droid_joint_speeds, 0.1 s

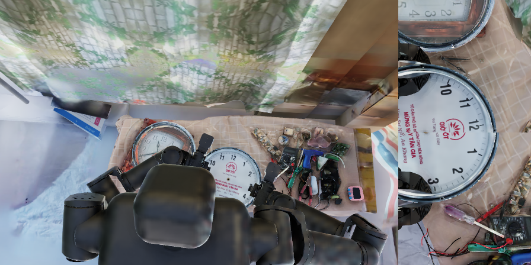R joints 14 -71 44 -126 -105 4 -56, 196 -298 92, 20 -7 -98, -36 -93 -1, 16. L joints -22 13 -56 -93 95 55 78, 292 -44 93, 18 -8 -98, -35 -94 1, 15. Camera 2 -45 1420, 32 1 -95, 6 -100 1

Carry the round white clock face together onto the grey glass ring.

[-0.28, 0.51, 0.06, 0.02, 0.06, 0.23, -0.47, 1.00, -0.03, 0.35, 0.16, -0.17, 0.16, 0.16, -0.11, 1.00]
